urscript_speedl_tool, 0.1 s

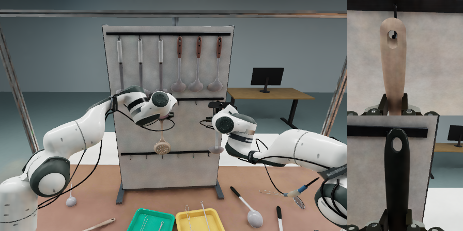R 253 442 1017, 14 32 94, 99 -5 -14, 24. L -68 446 1023, -5 59 81, 100 -1 7, 20. Camera 1057, 0 38 92, 100 0 0

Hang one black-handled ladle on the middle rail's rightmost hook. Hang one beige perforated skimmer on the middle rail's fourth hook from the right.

speedl(in_tool([-0.001, -0.014, 0.023, 0.00, 0.00, 0.00]), a=5) # right
rq_move(255) # right
speedl(in_tool([0.000, 0.000, 0.000, 0.00, 0.00, 0.00]), a=5) # left
rq_move(254) # left
